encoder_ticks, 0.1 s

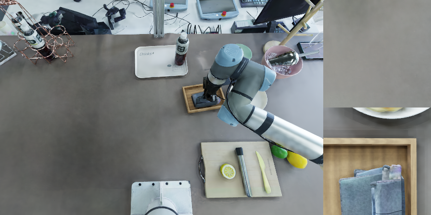R joints 42 -59 91 -86 118 139, 514 -236 80, -1 0 -100, -99 -15 0, 9. L joints -88 -86 -97 -89 -130 -2, 466 835 228, -1 11 -99, -1 -99 -11, 88. Camera 175 -4 810, 36 -1 -93, -2 -100 0
2525,1376,3084,1071,3386,3629,9,1049,1065,942,1038,573,2022,88

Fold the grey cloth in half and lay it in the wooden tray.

2550,1430,2988,1101,3401,3606,0,1049,1065,942,1038,573,2022,88
